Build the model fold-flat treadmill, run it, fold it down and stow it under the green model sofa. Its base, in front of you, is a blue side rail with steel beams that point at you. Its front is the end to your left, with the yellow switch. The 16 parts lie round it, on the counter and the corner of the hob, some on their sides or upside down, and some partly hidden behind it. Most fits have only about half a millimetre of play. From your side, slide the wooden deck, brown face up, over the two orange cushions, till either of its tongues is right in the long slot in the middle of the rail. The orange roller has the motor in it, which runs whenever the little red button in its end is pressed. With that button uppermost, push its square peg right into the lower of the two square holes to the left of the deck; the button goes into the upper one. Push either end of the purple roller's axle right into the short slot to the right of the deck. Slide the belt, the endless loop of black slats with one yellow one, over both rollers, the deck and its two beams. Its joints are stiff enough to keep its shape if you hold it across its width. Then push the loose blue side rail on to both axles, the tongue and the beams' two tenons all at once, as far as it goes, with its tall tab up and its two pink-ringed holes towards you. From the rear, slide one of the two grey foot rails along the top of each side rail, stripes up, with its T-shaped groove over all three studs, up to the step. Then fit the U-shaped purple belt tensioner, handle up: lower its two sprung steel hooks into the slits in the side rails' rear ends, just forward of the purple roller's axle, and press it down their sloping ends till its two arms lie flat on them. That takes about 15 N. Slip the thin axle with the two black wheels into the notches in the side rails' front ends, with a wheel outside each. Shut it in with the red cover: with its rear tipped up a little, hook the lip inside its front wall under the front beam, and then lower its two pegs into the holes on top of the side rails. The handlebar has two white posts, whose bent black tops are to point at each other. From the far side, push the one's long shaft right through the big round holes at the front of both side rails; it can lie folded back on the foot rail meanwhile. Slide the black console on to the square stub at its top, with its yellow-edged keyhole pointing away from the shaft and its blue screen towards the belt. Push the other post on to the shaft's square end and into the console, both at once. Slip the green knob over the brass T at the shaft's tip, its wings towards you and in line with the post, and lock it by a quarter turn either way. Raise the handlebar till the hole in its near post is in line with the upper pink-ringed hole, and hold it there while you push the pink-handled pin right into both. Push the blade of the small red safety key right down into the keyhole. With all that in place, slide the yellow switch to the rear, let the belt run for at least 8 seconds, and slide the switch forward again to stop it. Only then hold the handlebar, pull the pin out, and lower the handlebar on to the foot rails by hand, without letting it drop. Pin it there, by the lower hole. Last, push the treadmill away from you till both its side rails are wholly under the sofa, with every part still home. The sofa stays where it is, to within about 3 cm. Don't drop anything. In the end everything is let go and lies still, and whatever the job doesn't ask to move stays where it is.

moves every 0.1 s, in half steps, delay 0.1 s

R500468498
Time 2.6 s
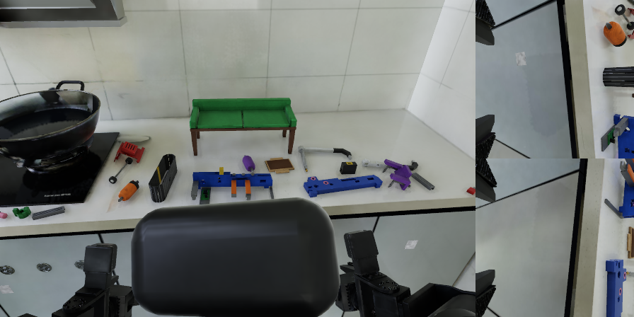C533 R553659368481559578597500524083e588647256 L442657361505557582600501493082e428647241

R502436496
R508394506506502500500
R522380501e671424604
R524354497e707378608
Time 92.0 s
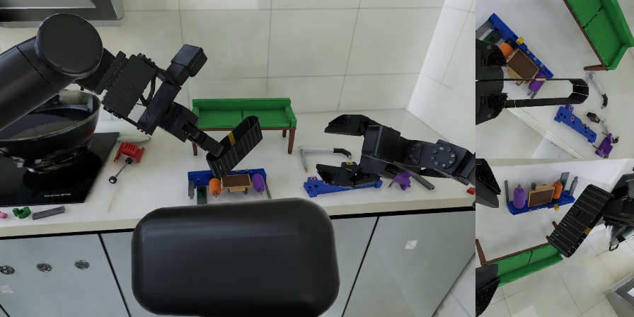C533 R543587393437532571519418554071e637575281 L488589396544575549573501432002e403553319

R464506496527478489500
R464508498527478489500
R464508498527478489500
R464508498524478491500
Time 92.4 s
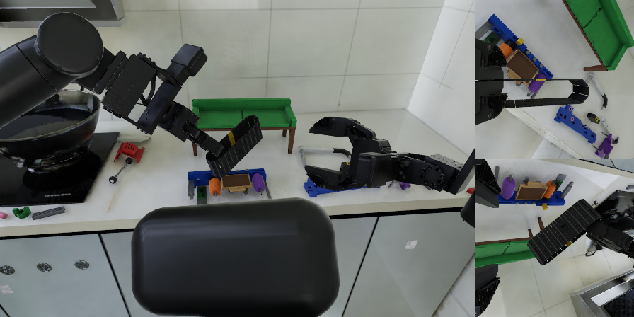C533 R536586392428523566504407537071e637576284 L487589396544575549573502432002e403552319

R464508498524478491500
R464508500527478489500
R466508502527478489500
R466508504527480489500
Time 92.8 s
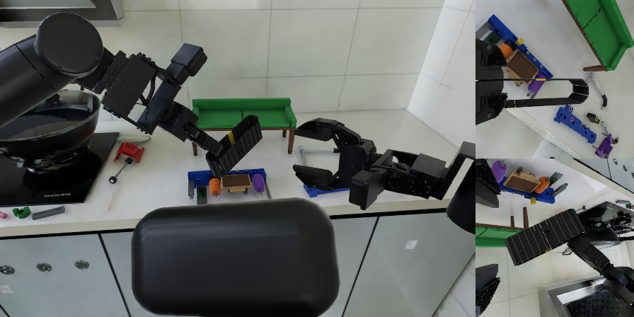C533 R528587392420516557492402517071e635577291 L487589396544575549573502432002e403552319

R468508504527480489500
R468508502527478489500
R470508505527478489500
R470508507527478489500
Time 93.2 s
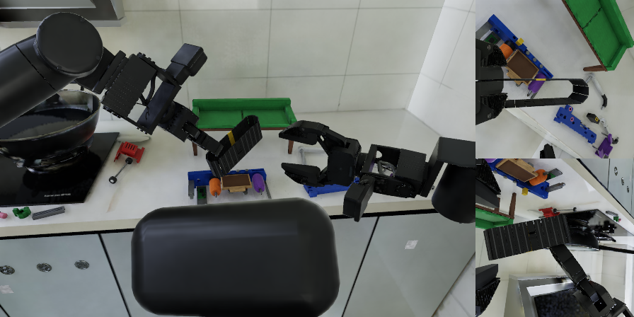C533 R521588393413512547483402493071e633578299 L487589396544575549573502432002e403552319

R474506507524480491500 Le500490496
R486502505514490495500 Le500488496
R490502508506496496500
R486502505504496498500
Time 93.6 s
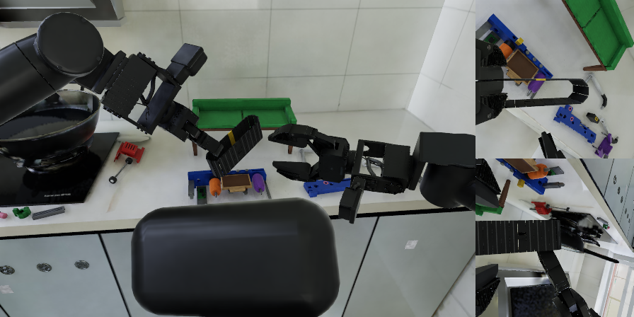C533 R517589394409512540479404480071e631579306 L487589396544575549573502432002e402551318

R484500503
R488500501502498500500
R488502503504498498500
R488502503
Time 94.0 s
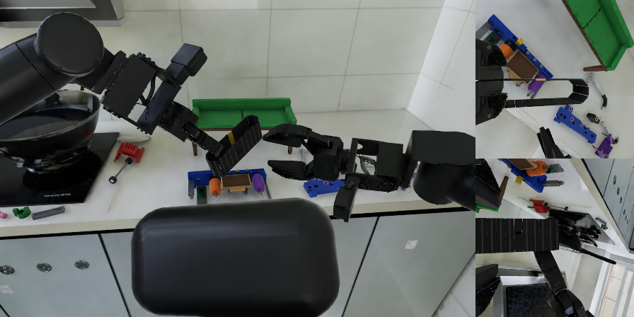C533 R514589394408512538478405477071e629580308 L487589396544575549573502432002e402551318

R488500503502498500500
R494502504e496512508
Re498510504
hold
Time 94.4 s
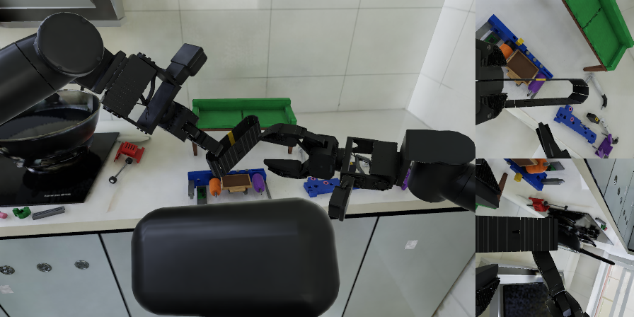C533 R512589395408511538479405476071e628580310 L487589396544575549573502432002e402551318

hold
hold
R482504505
R467508512500498498500
R467508512
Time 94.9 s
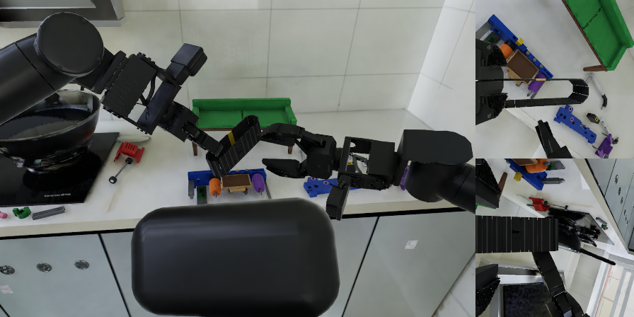C533 R508589396408511537479405476071e627581312 L487589396544575549573502432002e402551318

R477508513
R481506511
R482506509
R486506507
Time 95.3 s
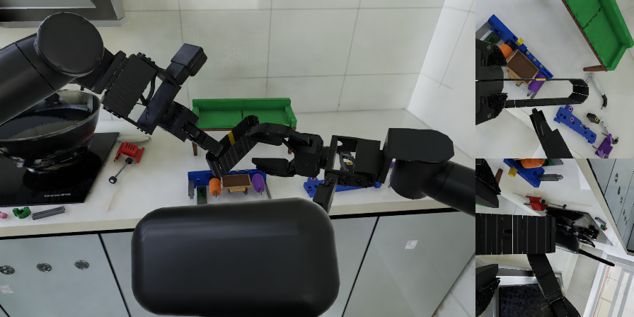C533 R504590398408512537478405476071e625582316 L487589396544575549573502432002e402551318

R490506506
R492506506
R490506506
R490506506
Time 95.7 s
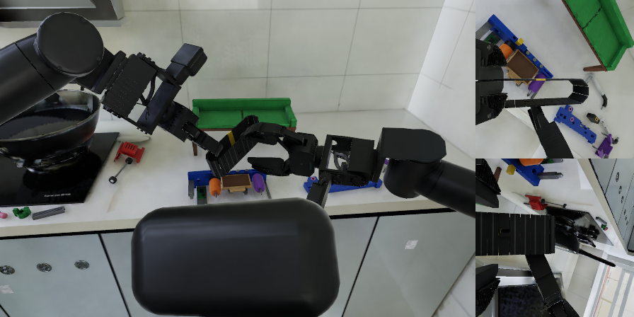C533 R502590399408511537478406475071e623582318 L487589396544575549573502432002e402551318

R492506506
R496504504
R500504502
R500504500
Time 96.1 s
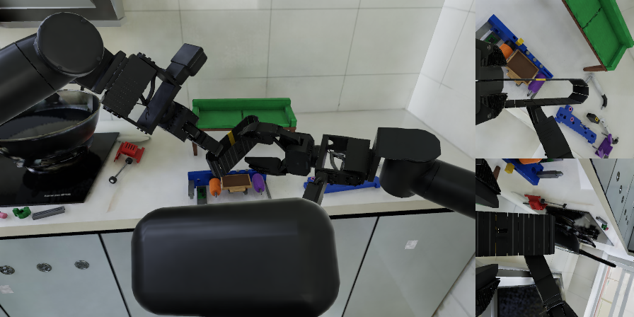C533 R501591400408512537478405476071e623583319 L487589396544575549573502432002e402551318

hold
hold
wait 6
R500500500502500500460
R500500500502500500460
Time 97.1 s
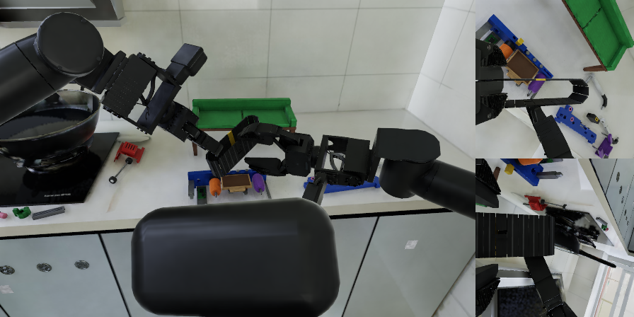C533 R501591400408512537478406475067e623583319 L487589396544575549573502432002e402551318

R500500500500500500460
R500500500500500500460
R500498500500500500460
R500498500500500500460
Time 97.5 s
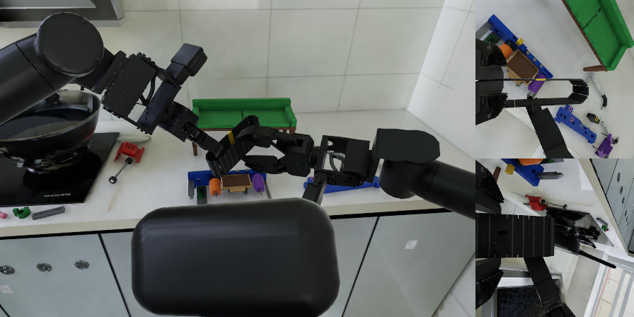C533 R501591400408512537478406475056e623583319 L487589396544575549573502432002e402551318

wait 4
L500500500500500500514
L500500500500500500510
L500500500500500500508
hold
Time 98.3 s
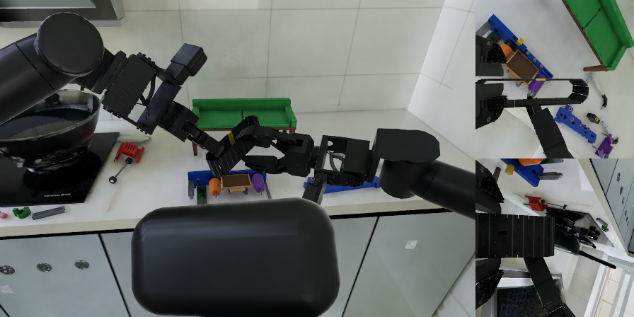C533 R501591400408512537478406475056e623583319 L487589396544575549573502432010e402551318

hold
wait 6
R508496496486508495490 L494490494
R516494493472514491490 L489480487
R513492489470516491490 L481468479
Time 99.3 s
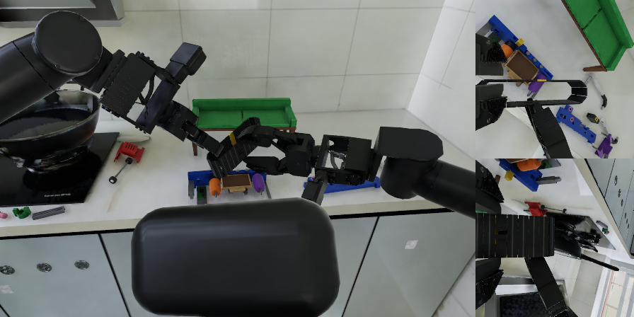C533 R503591399411519540473404487056e623582318 L486587395544575549573502432011e402550317

R508498490470516491490 L477460475
R505506488468516490490 L473454473
R504508490468516490490 L473452471
R503514488472514491490 L457460472500494500500
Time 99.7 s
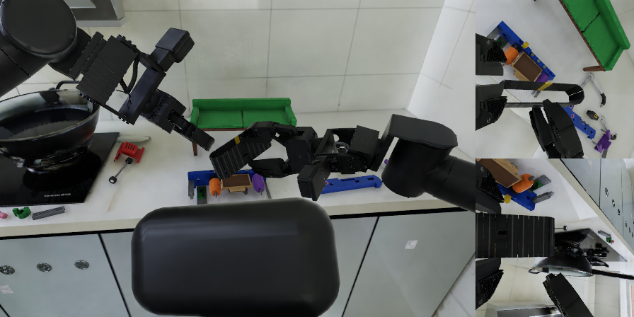C533 R505593397418536544467407514056e624579317 L481579389544575549573502432011e399547312

R500516490474514491490 L443466473500488500500
R498512492480510493490 L451480480498488500500
R496510494484508493490 L451502486498490500500
R498516494480510493490 L438520491498488502500
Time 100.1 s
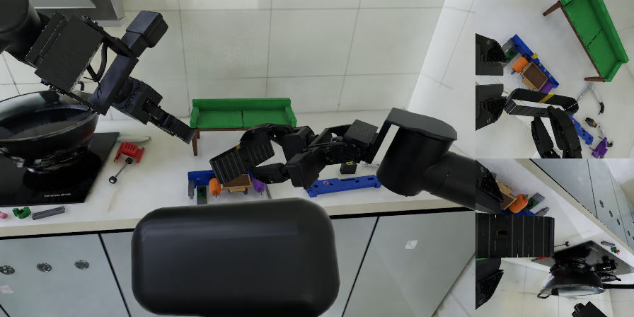C533 R505597396424548544463413532056e623578318 L471575385541575552578501437011e394546306

R498516492480510495490 L434526495498488502500
R498518494480510493490 L440530495498490500500
R498522496478512493490 L438536499498490500500e470522466
R496520494480510493490e483506523 L440538501498490500500e473520471
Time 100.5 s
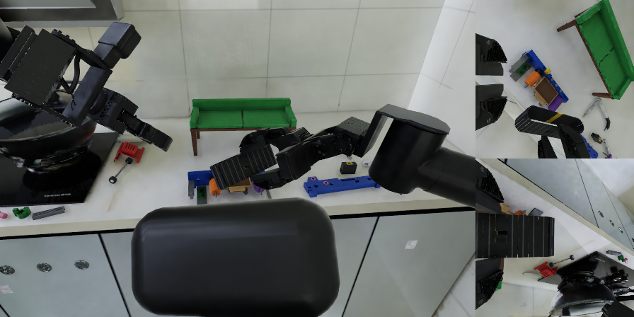C533 R505601395430559542463421549056e621577321 L458581384536576554583501444011e388550300

R498522494478510493490e481506523 L442538503498490500500
R496524496476512495490 L442540503498490500500
R498524498480510493490 L444542503498490500500
R498522500480510493490 L444540501498490500500
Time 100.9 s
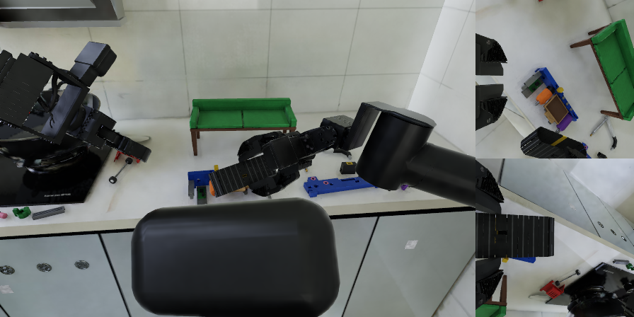C533 R505606393437568537463432563056e617577326 L446588385532576556587501450011e383555295

R498528500476512493490 L442542503498490500500
R500528500478512493490 L446540503498492500500
R500526502478512493490 L444538501498492500500
R498528502478512493490 L440536499498494500500
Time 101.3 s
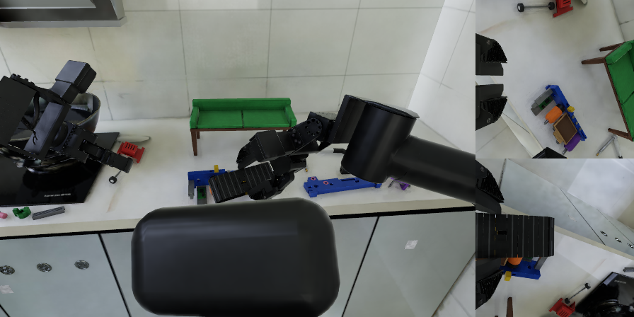C533 R504612393443577530466445576056e612576331 L435595386528576558590500456011e380561290

R498526502480512493490 L440536499498494502500
R500532502474514491490 L466522498
R498536504468516490490 L492508498
R498538506466518490490
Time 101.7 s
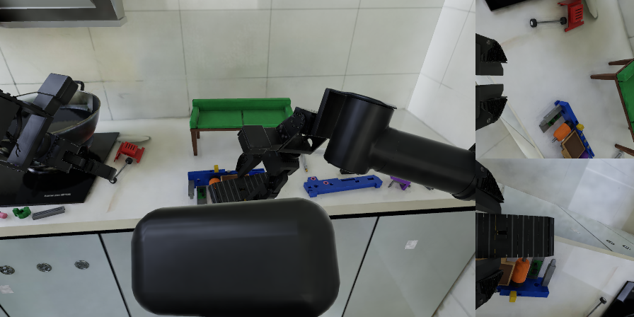C533 R503618392450584519470463588056e604575337 L427599386526577558591501458011e378564287

R500538508467518488490
R498536510467518488490
R497532512469518488490
R499528516472516491490
